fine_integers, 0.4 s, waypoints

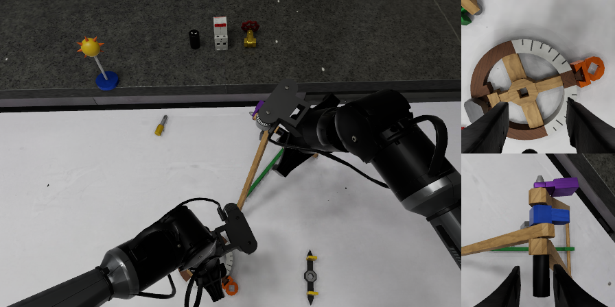R 384 -139 231, 49 22 -84, 73 -63 26, 22. L 203 14 83, 7 -9 -99, -93 -37 -3, 45. Camera 91 -23 710, 48 -2 -88, -5 -100 0
38360,-13857,23085,26809,13396,8756,2223,20305,1389,8284,25683,-17380,1754,4488

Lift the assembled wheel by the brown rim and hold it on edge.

37647,-14280,24483,26786,13352,8813,2214,17533,2342,7185,23804,-20401,545,4494
